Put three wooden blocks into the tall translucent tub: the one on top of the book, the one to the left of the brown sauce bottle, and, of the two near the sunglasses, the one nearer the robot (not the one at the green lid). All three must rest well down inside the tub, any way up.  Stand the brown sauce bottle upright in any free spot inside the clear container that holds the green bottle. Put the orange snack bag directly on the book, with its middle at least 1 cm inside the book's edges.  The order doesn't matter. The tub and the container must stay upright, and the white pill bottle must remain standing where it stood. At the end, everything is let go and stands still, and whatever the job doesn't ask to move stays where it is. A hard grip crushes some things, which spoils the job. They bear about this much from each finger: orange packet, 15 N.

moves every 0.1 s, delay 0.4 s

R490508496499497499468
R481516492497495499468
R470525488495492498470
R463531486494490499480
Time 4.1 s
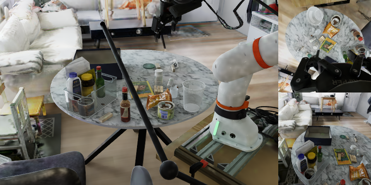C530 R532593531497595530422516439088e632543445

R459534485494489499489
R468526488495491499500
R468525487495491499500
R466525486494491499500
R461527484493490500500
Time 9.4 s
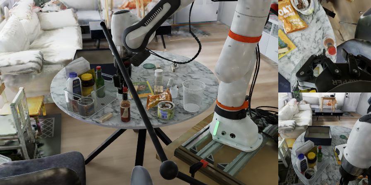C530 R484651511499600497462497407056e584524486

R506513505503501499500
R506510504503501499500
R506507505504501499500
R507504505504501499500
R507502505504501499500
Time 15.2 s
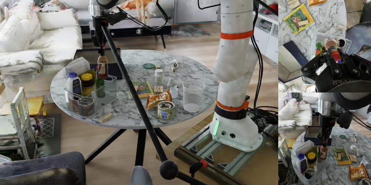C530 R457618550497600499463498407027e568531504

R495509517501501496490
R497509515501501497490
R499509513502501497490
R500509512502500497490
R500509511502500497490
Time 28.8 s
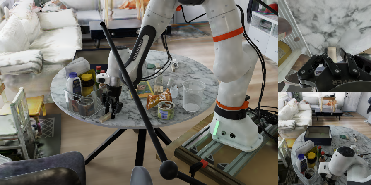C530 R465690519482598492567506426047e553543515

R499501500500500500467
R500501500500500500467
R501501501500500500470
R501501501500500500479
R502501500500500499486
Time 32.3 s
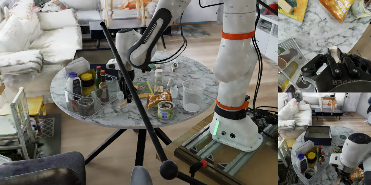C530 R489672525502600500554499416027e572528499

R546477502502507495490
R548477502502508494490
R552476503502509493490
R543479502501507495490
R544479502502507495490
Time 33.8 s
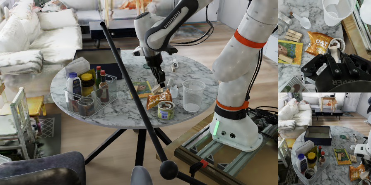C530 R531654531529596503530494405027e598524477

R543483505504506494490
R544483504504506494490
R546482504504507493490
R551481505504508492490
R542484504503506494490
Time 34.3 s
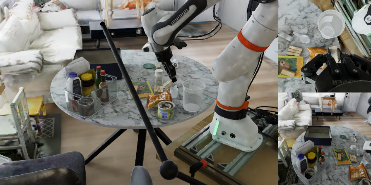C530 R546648534537593503521494402027e604525470

R542487504503506494490
R541490503503506494490
R540492503503507494490
R536493502503506495490
R531494501502505495490
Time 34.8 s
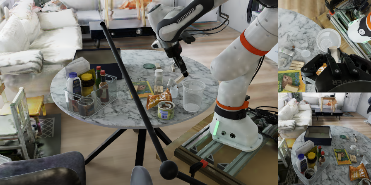C530 R560642536546589502513496401027e609527464

R525494500502504496490
R521499499502504497490
R518502499501503497490
R516504498501503497490
R515506498501503497490
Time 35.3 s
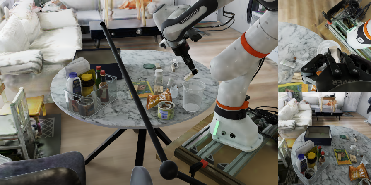C530 R570640538552585501506498400027e610528460

R514507499501503497490
R513508499501503497490
R510506500501503497490
R507505500
R505503500
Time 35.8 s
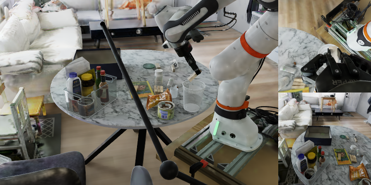C530 R575641538555583500502499400027e610528460

R504502500
R503501501
R503501501
R503501500
R502502500
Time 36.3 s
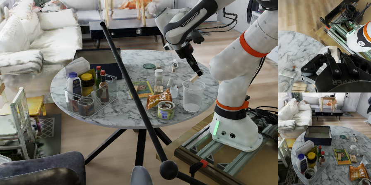C530 R577642538557582499499499400027e609528461

R500502499
hold
hold
hold
hold
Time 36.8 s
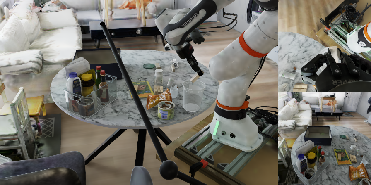C530 R578642539558581499499500400027e607528460

hold
hold
hold
hold
hold
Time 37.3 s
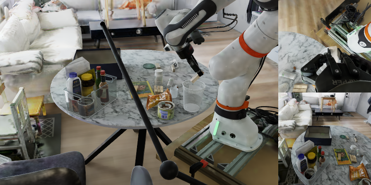C530 R578643539558581500499500400027e607528460

hold
hold
hold
hold
R499511501
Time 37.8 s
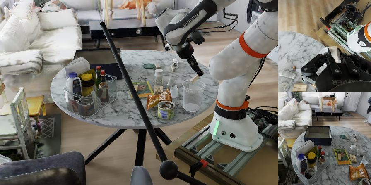C530 R577642538558582500499500400027e607528459

R499523501
R498535501
R498541502
R498539502
R498534503
R499528505501500497490
R499523506501500497490
R500519506502500497490
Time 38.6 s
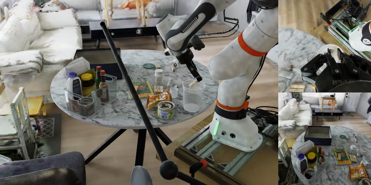C530 R577651538555583500500500400027e605527463

R501516506502500497490
R501514505502500497490
R501513505502500497490
R502513505502500497490
R502513505502500497490
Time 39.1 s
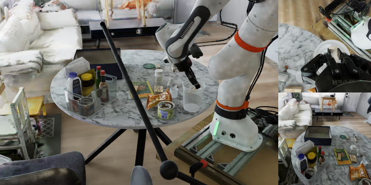C530 R576660538555584498499498400027e599525471

R502510504502500497514
R502507504502500497506
R502505504502499497506
R501503505502499497500
R501503505502499497500
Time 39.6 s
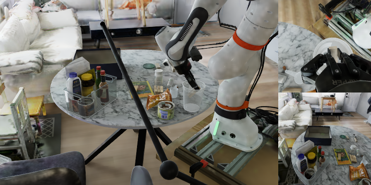C530 R576664538555583498499498400027e596524475

R501503504
R500502503
R499501502
R498499502
R498499502
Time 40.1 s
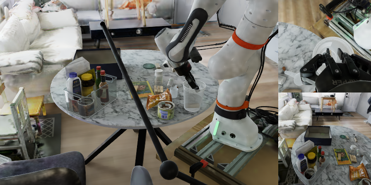C530 R576665538556583499500499400032e595524477

R499498501
hold
hold
hold
hold
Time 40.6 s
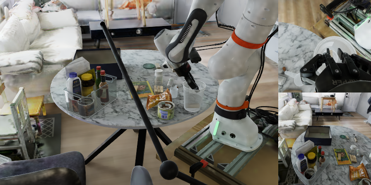C530 R576666539557582500500500400032e594524478

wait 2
R498486499501502501500
R494474499502504502500
R484455501505509504500
R474441501507513507500
R464448504508516509514
R457461506510518511514
R464479503507515509511
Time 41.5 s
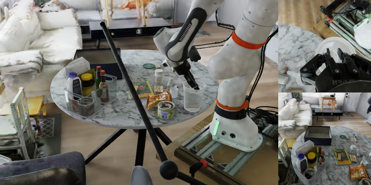C530 R576662540558582499498501400032e595524477

R463492503506516508500
R459499505506518508500
R463502505504516507500
R458504509505516509500
R454506513505518510500
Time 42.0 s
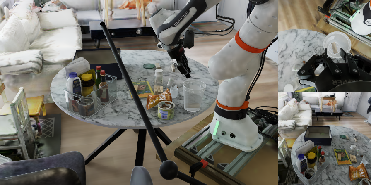C530 R564647545549587501479513403047e599525469

R460506511504516509500
R458506513505517509500
R455506514506518510500
R460505511505515509500
R458505512505516509500
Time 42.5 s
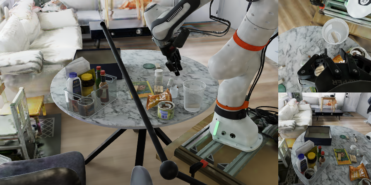C530 R552646549542591501460520411047e596524474

R455505514506518510500
R460505511505516509500
R458505512505517509500
R455505514506518510500
R461505512505515508500
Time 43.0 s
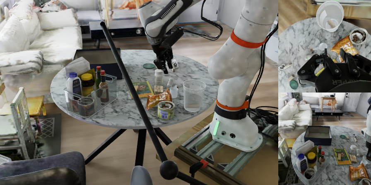C530 R539646555534594503442524422047e592524480

R459505514505516509500
R457505516506517509500
R463505515505515508500
R461506516507516508500
R458506519508517508500
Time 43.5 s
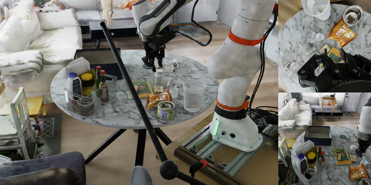C530 R526646560526596507426524438047e587524486

R465506516507514506500
R464511515507515507500
R463515516508518509500
R464524516510521510500
R465530515510522510500
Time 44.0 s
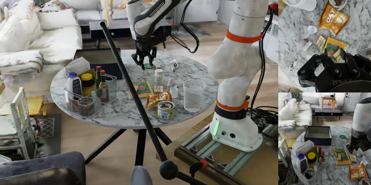C530 R512646566518598512413521456047e584525493

R471539511510522511500
R474545508509521511500
R482536503506515508500
R488536499505513507500
R492532499505511506500
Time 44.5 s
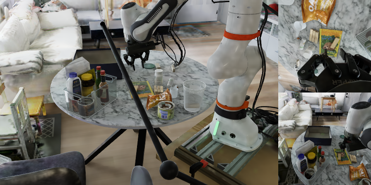C530 R501651572511597521403516481047e579527501

R494530499505511506500
R496528497504509505500
R497525496503507504500
R498521496502505503500
R499518496502504503500
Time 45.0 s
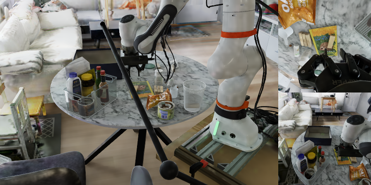C530 R496663575507595529400507502047e574530511

R499516496501504503500
R499516496501504503500
R499516495501503502500
R499516495501503502500
R499513495
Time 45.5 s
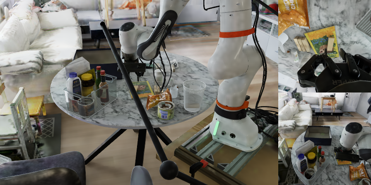C530 R495670575506594532401503511047e572533515

R499510495
R499507496
R499506496
R499505496
R499505496
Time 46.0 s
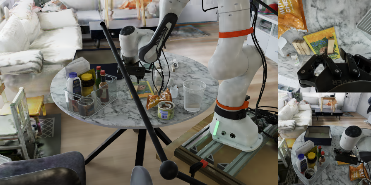C530 R495673575506594534401501516047e570534516

R499505496
R500504497
R501503498
R502501499
hold
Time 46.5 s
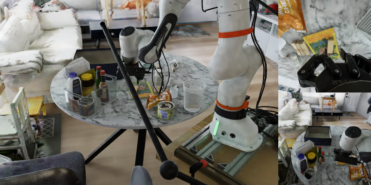C530 R495674575506594534401500516047e570534516

hold
hold
hold
hold
hold
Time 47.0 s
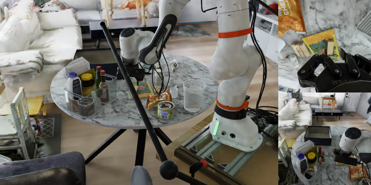C530 R495675574505594533401500516047e569535517

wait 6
R501507501
R501516503
R501524504
R500528505
R498529504
R496523503499501500500
R493519504
R491516505
R491516506
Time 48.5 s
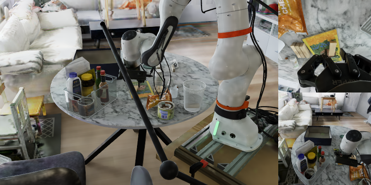C530 R497679575505594534401500515047e568536518

R491514506
R491515506
R491516507
R491516507
R492514506
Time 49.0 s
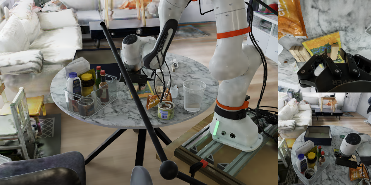C530 R498683575506594534401500516047e567538521

R492512505
R491509505
R491508505
R491507505
R492507505
